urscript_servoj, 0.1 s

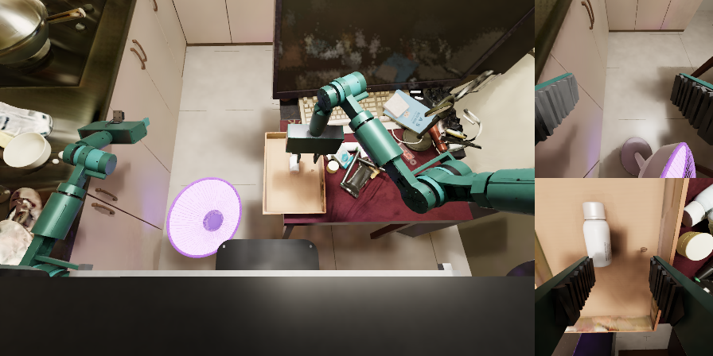R joints -65 98 78 -69 -1 95 31, 429 -129 92, 0 1 -100, -3 -100 -1, 48. L joints 79 89 -93 -79 12 42 -18, 559 452 113, 76 -1 -65, -1 -100 1, 80. Torso joints 33. Base. Camera 59 -2 842, 37 0 -93, 0 -100 0
servoj([-1.1360, 1.7111, 1.3690, -1.2118, -0.0155, 1.6562, 0.5390]) # right
rq_move(103) # right
servoj([1.3786, 1.5511, -1.6152, -1.3830, 0.2039, 0.7371, -0.3196]) # left
rq_move(0) # left
set_torso([0.033])
set_base([0.000, 0.000, 0.0000])

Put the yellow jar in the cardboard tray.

servoj([-1.1903, 1.6347, 1.3980, -1.3480, 0.0304, 1.7241, 0.5344]) # right
rq_move(118) # right
set_base([0.000, 0.000, -0.0003])
